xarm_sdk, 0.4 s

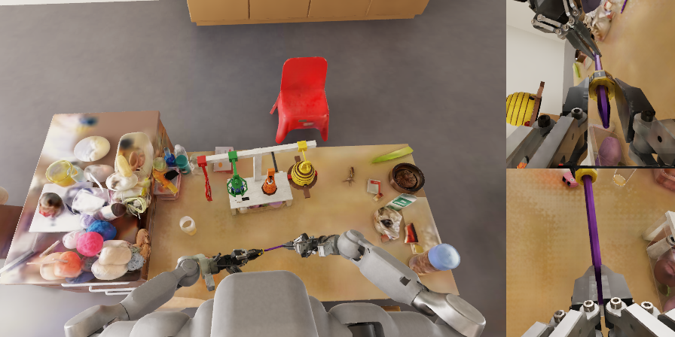R 317 -120 187, 17 74 -65, 91 14 40, 7. L 288 -17 209, 25 -94 -22, -38 11 -92, 22. Camera 32 10 1451, 46 -1 -89, -4 -100 -1
right.set_servo_cartesian([316.8, -120.3, 186.8, 148.3, -40.3, 120.7])
right.set_gripper_position(72)
left.set_servo_cartesian([287.8, -17.3, 209.2, -103.4, -19.5, -160.5])
left.set_gripper_position(207)

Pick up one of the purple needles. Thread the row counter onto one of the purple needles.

right.set_servo_cartesian([316.9, -120.2, 186.9, 148.4, -40.3, 120.8])
right.set_gripper_position(0)
left.set_servo_cartesian([291.2, -29.3, 206.9, -103.5, -19.5, -160.4])
left.set_gripper_position(0)
